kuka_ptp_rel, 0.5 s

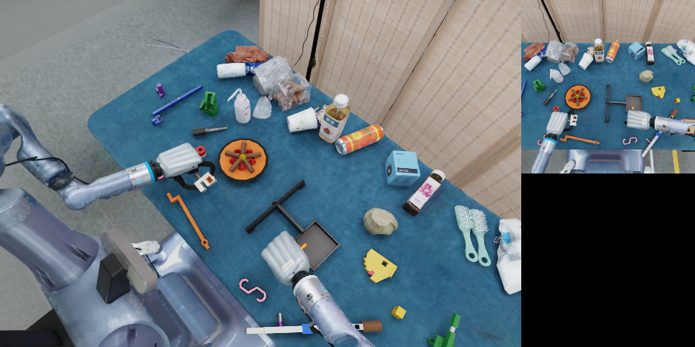R joints 60 -68 -14 -82 -122 57 -6, 322 -152 81, 1 0 -100, 3 100 0, 13, tips -6 97 110, -21 114 140, -24 79 88, -41 80 79, -57 83 66. L joints -11 -94 -10 -110 70 70 50, 322 174 71, 19 -49 -85, 96 -9 26, 53, tips 2 91 130, 19 134 151, 19 78 80, 37 82 73, 54 83 64. Camera 181 -221 850, 32 34 -89, 73 -68 0

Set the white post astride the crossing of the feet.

R: GRIP(0.0)
L: PTP_REL {A1 -8.14, A2 -3.60, A3 1.34, A4 8.15, A5 6.51, A6 -1.32, A7 8.37}
L: GRIP(7.2)
